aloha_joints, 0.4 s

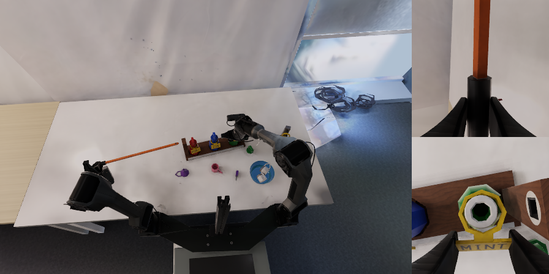R joints 30 106 -71 -10 45 33, 363 -126 99, 28 1 -96, 4 -100 0, 47. L joints 75 103 -34 86 -60 56, 250 536 119, 90 8 -43, -43 -10 -90, 20. Camera -183 39 1031, 52 -1 -86, -6 -100 -3
[1.304, 1.803, -0.591, 1.500, -1.040, 0.982, 0.21, 0.528, 1.853, -1.243, -0.166, 0.794, 0.581, 0.48]

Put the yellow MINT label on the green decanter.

[1.304, 1.803, -0.591, 1.500, -1.040, 0.982, 0.00, 0.566, 1.820, -1.113, -0.326, 0.618, 0.748, 0.43]
